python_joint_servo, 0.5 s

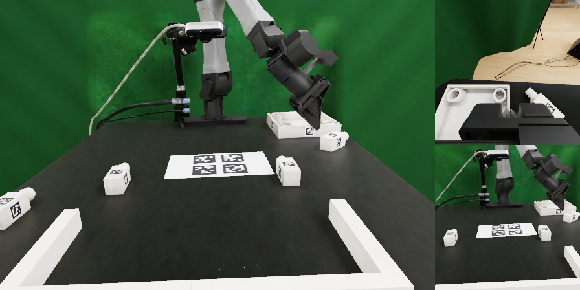R joints 41 85 37 -8 -33 -39, 187 254 29, -1 72 -70, 100 1 0, 5. Camera 982 -15 251, -95 2 -31, 3 100 -3
arm.servo_j([0.712, 1.489, 0.653, -0.145, -0.580, -0.682])
arm.gripper.move(0.005)

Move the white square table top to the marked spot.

arm.servo_j([0.735, 1.436, 0.897, -0.382, -0.501, -0.543])
arm.gripper.move(0.000)
